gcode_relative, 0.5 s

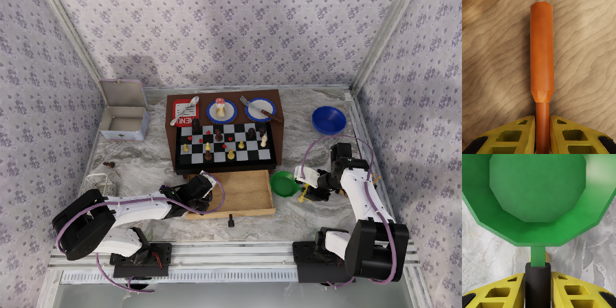R 191 -262 91, 14 39 -91, 95 -31 1, 16. L 197 101 25, 44 -27 -86, -57 -82 -4, 9. Camera -171 -6 974, 50 1 -86, -1 -100 -1

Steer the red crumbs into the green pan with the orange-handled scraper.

T1 G91 G1 X0.0 Y0.0 Z0.0 A0.0 B0.0 C0.0 S0.0
T2 G91 G1 X-5.4 Y-4.6 Z-0.3 A-0.6 B-0.1 C-28.2 S0.0
